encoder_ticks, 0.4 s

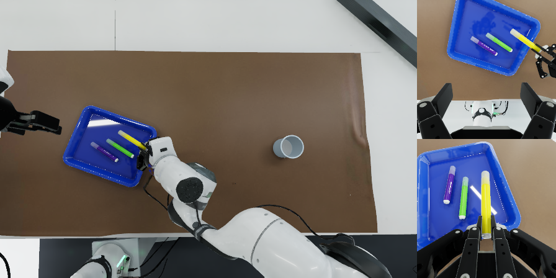R joints 32 28 17 -109 -18 179 7, 491 205 117, 36 58 -73, 83 -55 -3, 16. L joints -3 -1 -3 -88 -1 81 -3, 516 382 364, -14 -1 -99, 0 -100 1, 87. Camera 442 -23 870, 10 -3 -99, -1 -100 3
2408,2366,2245,804,1841,4086,2133,16,2012,2035,2013,1043,2041,2968,2011,87

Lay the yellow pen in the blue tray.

2521,2500,2152,964,1825,4081,2164,0,2012,2035,2013,1043,2041,2968,2011,87
